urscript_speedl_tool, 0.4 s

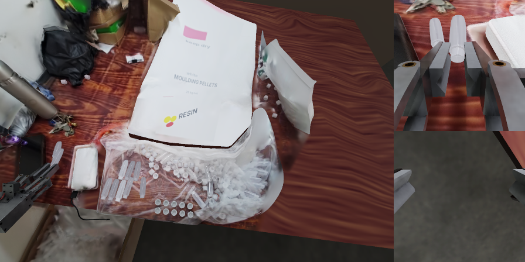R 365 503 -187, 1 96 29, 72 -21 66, 83. L -434 603 156, 7 54 84, 100 0 -8, 13. Camera 651, 8 88 47, 100 -9 0

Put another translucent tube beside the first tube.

speedl(in_tool([0.000, 0.000, 0.000, 0.00, 0.00, 0.00]), a=5) # right
rq_move(0) # right
speedl(in_tool([-0.037, -0.007, 0.036, 0.00, 0.00, 0.00]), a=5) # left
rq_move(232) # left
